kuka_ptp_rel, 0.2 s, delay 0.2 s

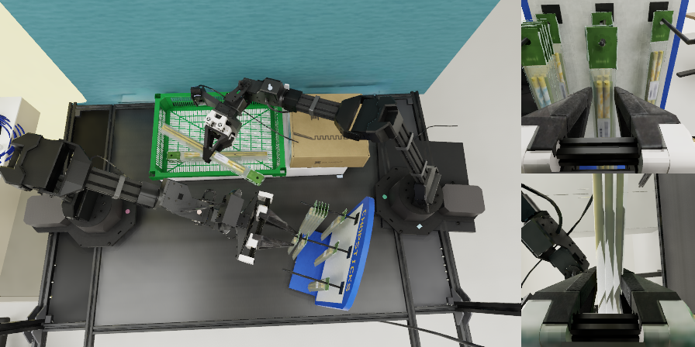R joints -22 40 -26 83 85 -12, 75 119 231, -85 52 -13, 10 -8 -99, 15. L joints -12 7 28 12 -35 -9, -137 -68 276, -32 -95 -1, -95 32 -1, 21. Camera -251 1 1032, 33 -1 -95, -4 -100 0

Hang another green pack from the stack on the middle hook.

R: GRIP(11.9)
L: PTP_REL {A1 -0.03, A2 0.91, A3 -1.07, A4 0.00, A5 -0.07, A6 -0.03}
L: GRIP(34.0)
